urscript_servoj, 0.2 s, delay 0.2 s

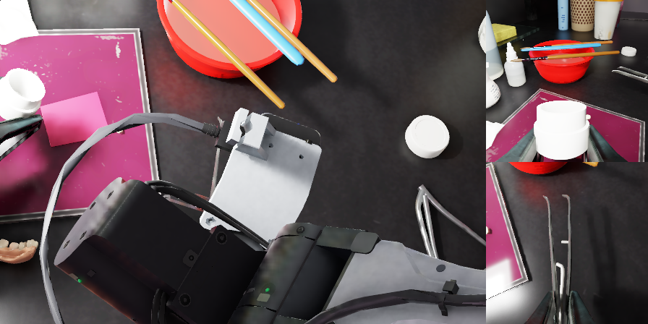R joints 53 85 39 -26 38 70, 246 -153 51, 63 -17 -75, -36 -93 -9, 12. L joints -34 123 38 76 28 4, 337 -18 64, 44 -88 -14, -89 -45 1, 31. Camera 3 3 713, 39 -25 -89, -15 -97 20
servoj([0.9285, 1.4804, 0.6827, -0.4607, 0.6584, 1.2250]) # right
rq_move(224) # right
servoj([-0.6003, 2.1531, 0.6629, 1.3235, 0.4969, 0.0739]) # left
rq_move(174) # left

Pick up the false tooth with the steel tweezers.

servoj([0.8308, 1.3841, 0.5402, -0.2174, 0.4914, 0.6954]) # right
rq_move(227) # right
rq_move(206) # left
